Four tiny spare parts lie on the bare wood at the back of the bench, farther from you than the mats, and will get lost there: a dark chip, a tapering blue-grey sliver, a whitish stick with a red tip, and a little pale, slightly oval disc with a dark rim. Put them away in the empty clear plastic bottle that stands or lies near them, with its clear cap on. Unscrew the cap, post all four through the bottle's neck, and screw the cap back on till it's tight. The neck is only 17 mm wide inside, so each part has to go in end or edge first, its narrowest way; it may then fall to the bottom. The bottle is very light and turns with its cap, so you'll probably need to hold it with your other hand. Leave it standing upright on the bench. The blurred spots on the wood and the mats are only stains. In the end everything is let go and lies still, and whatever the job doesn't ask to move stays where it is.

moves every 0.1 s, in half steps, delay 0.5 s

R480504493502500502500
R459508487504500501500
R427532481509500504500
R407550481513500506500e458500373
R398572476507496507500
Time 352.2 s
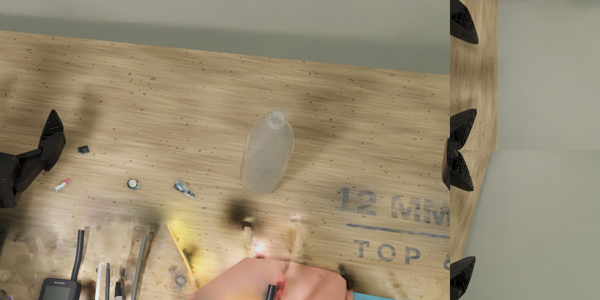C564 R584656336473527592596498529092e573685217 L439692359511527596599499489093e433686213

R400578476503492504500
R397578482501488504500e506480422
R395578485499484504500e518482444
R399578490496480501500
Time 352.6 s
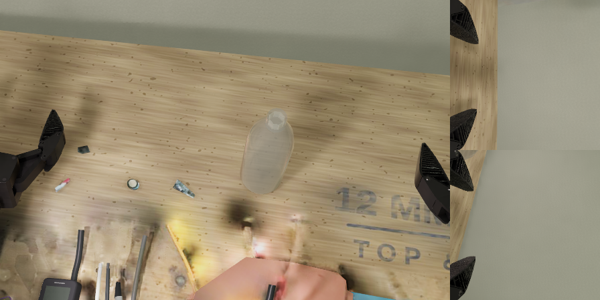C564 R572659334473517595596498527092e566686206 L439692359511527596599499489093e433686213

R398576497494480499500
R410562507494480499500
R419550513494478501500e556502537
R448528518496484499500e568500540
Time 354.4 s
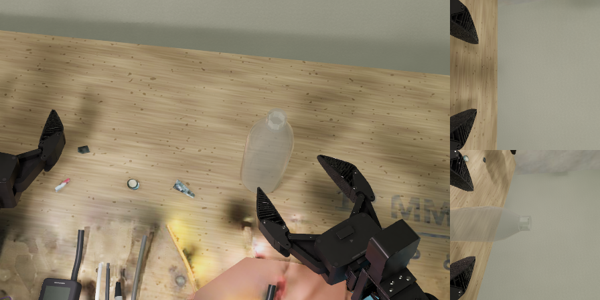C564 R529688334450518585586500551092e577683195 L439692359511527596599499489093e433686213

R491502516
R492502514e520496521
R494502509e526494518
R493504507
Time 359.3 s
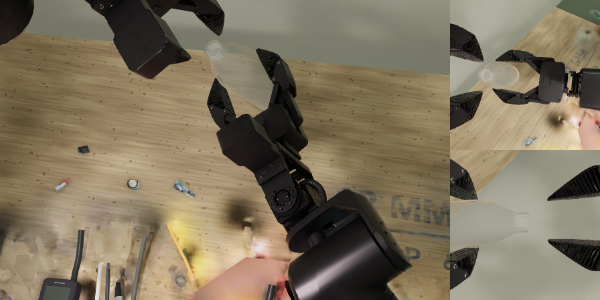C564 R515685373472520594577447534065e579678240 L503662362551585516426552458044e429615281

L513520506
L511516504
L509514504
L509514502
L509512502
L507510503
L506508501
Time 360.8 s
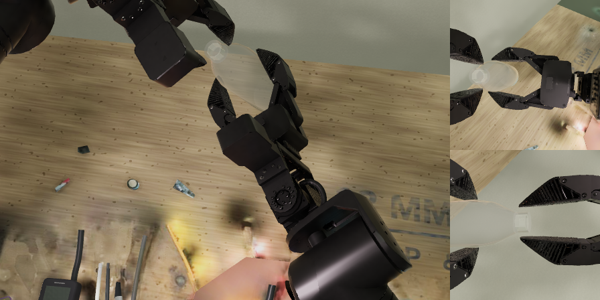C564 R515686373472520594577447534065e579678240 L507669365551584516426553458025e436617282

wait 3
L500500500487480496490
L500500500476460492490
L500500498461436487490
L500500498450418483490
L500500498446408482490
L500500498444404482490
L500498498442402482490
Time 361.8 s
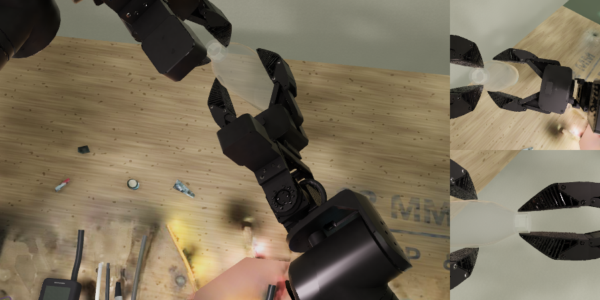C564 R515685373472520594577447534065e579678240 L507669365551585516435550443025e433618282

L500496498441402480490
L498494498450414483490
L500492498459430487490
L498490500474458491490
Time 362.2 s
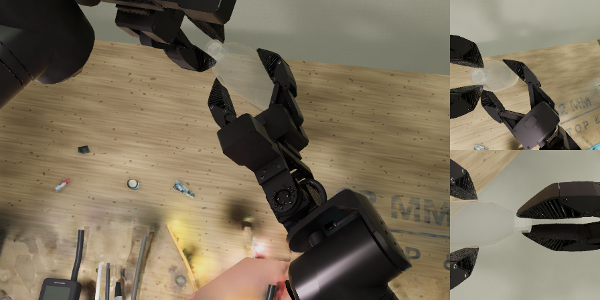C564 R515686373472520594577447534065e579678240 L507669365551585516477531408025e431620281

L498488498487478494490
L491484498493490497490
L489482498
L492488499
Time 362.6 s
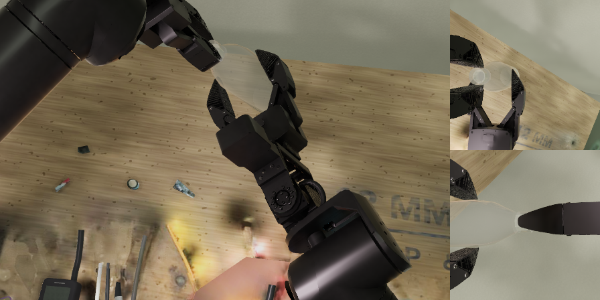C564 R514686373472520594577447535065e579678240 L506668364550585517546490412025e442617282

L496498501e490490500
Le492492499
L493500505
L494500503
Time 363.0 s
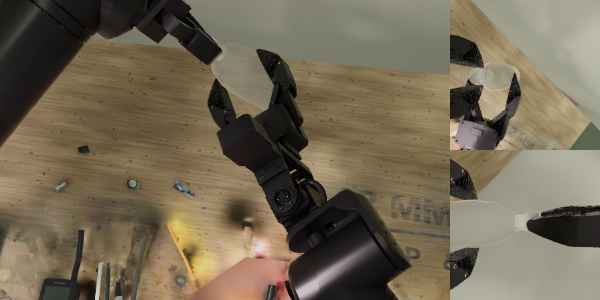C564 R515686373472520594577447534065e579678240 L505665364551584516554483417025e446614283

hold
hold
hold
hold
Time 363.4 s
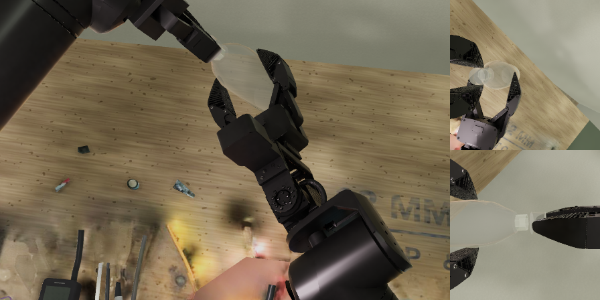C564 R515686373472520594577447534065e579678240 L505664364551585516554483417025e445612283

R510500498499500504490 L476500490505510507490
R518500497498500511490 L452500480508518513490
R535502493493502520490 L439546467513538526490
R543504492491502528490 L437590457519556539490
R550500493490502532490 L455624453516566544490
R551504493488502533490 L472634460512570545490
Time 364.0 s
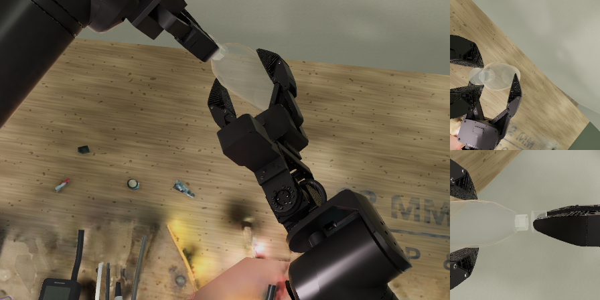C564 R515685373472520594578447534065e579678240 L504664364551585516553484417025e443613283

R551500493488502533490 L486638466506574544490
R550502493488502535490 L491638471502574542490
R544500494489502530490 L492624481499564537490
R542504494491502526490 L493610485496558531490
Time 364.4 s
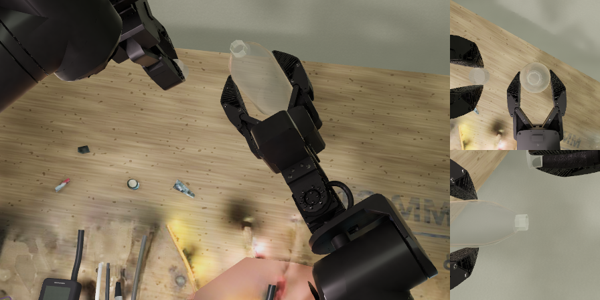C564 R521684372469519593585462536065e581679236 L494674357537592512525503403025e431616281

R528502495493502518490e512498490 L493572495496538521490
R518504497496502511490e515496495 L493542497496522513490
R508504499 L496518503499510506490
R504506499 L498514500
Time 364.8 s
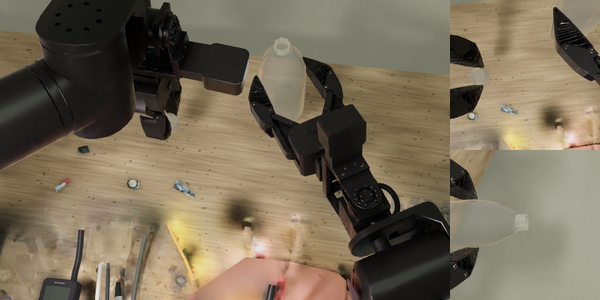C564 R530684370465518592592487538065e582680230 L491701352513599504470508405025e433621281

R504508499 L500508500
R504506499 L500504498
R504506499
R504508497
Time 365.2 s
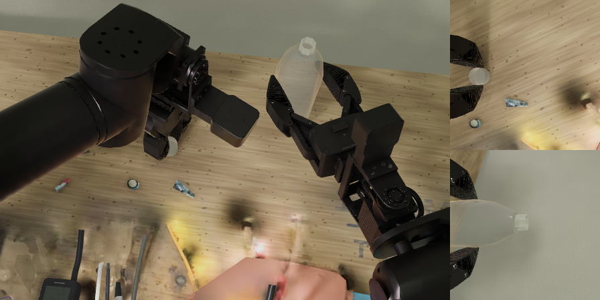C564 R534683370463517591593499537065e584680228 L491713350501600500446500416025e443625282

R504508497
R502506500
R502504500
R502504500
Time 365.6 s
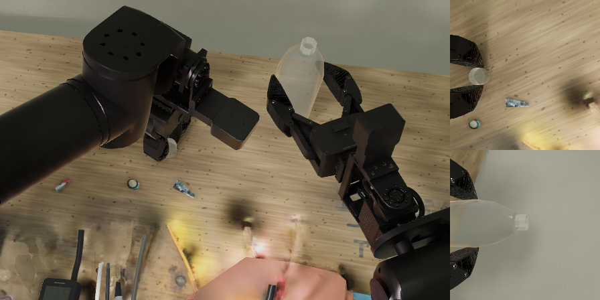C564 R535683370463517591593499537065e584680228 L490714350500600500446500416025e444626281

R502504500
R502504500
R502504500
R502504500
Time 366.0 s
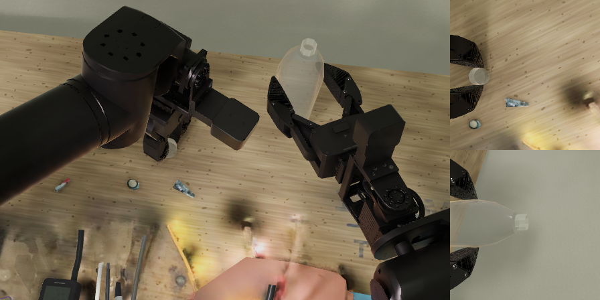C564 R535684370463518591593499537065e584680228 L490714350500600500446500416025e444626281

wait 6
L500502500500500500520
L500502500500500500520
L500500500500500500516
L501496504502500500506
L501496504
L499496504
L497496505
L497496505
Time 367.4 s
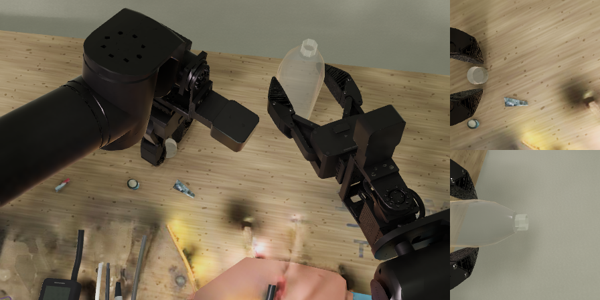C564 R535684370463518591593499537065e584680228 L490715350500600499446499416040e444626281

L497474505
L497452507
L499452504497500494483
L502466498494500489483
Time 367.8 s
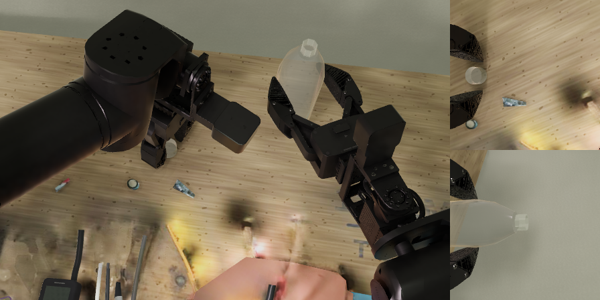C564 R535684370463518591593499537065e584680228 L491715350500600500445500416043e443626281

L499476484486502478487
L502478469480504469495
L498490466477502466500
L499498464477502466500
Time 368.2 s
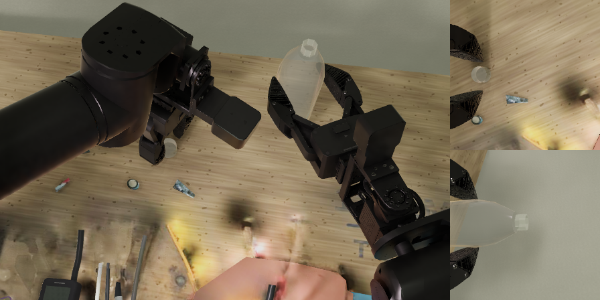C564 R535684370463518591593499537065e584680228 L491711349500600499445499416041e441624282

L502506469480500467500
L504508475480500471500
L502508487486500480500
L504506497494500489500
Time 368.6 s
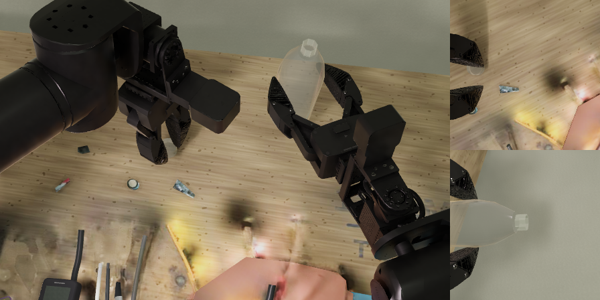C564 R535684370463518591593499537065e584680228 L492707344517598487442499418027e436625281

L506500501497500494500
L503496504
L501494504
L501494504
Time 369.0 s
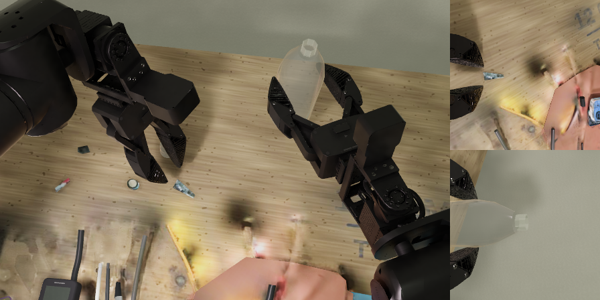C564 R535684370463518591593499537065e584680228 L492709337538588471441499419027e434631279

L501496504
L500496502
L500494502
L501494504
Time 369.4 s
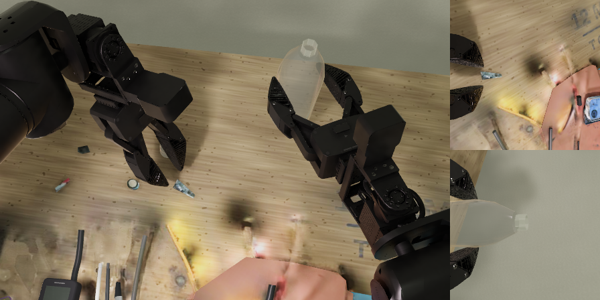C564 R535684370463518591593499537065e584680228 L493709336540587470441499419027e436633279

L499494504
L499494504
L499494504
L499494504
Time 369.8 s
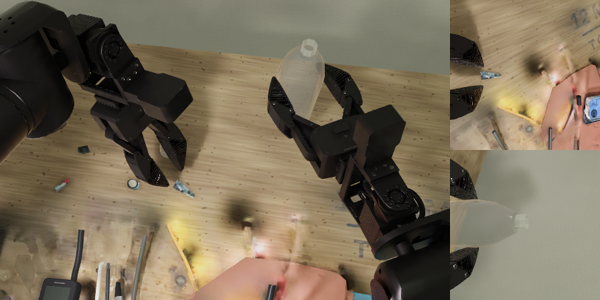C564 R535684370463518591593499537065e584680228 L493709336540587470440499420027e436633279

L499494504
L499494504
L499494506
L499494506
L501496504
L502496502
L502496502
L502496502
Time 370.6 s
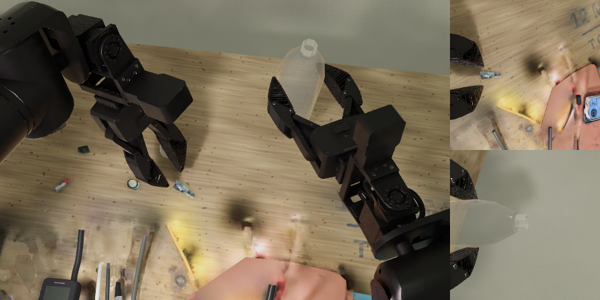C564 R535684370463518591593499537065e584680228 L493709336540587470441499420027e436633279

L500496502
L500496502
L499496504
L499496504
L501496504
L502496502
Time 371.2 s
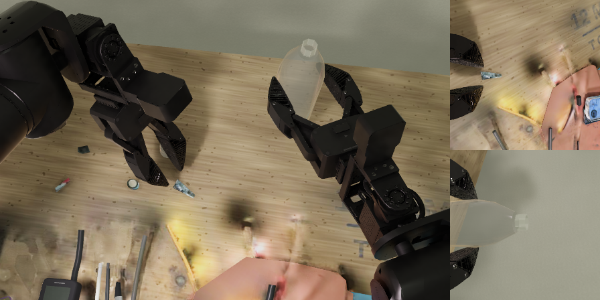C564 R535684370463518591593499537065e584680228 L493709336540587470441499420027e436633279

L502496502
L500496502
L501496504
L501496504
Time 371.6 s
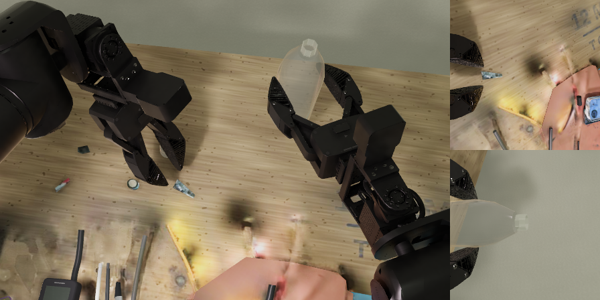C564 R535684370463518591593499537065e584680228 L493709336540587470441499419027e436633279

L500496502
L500496502
L500496502
L499496504
L504506501
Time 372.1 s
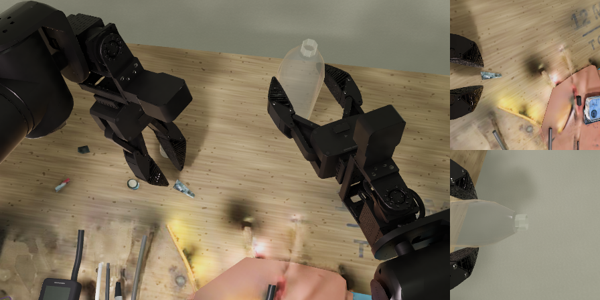C564 R535684370463518591593499537065e584680228 L493709336540587470441499419027e436633279

L508514499
L511518494502498500500
L507516495
L501514496
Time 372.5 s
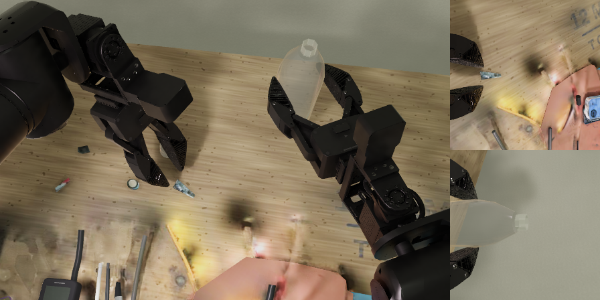C564 R535684370463518591593499537065e584680228 L493709336540587470441499419027e436633279

L500508500
L502508500
L506510499
L506512497
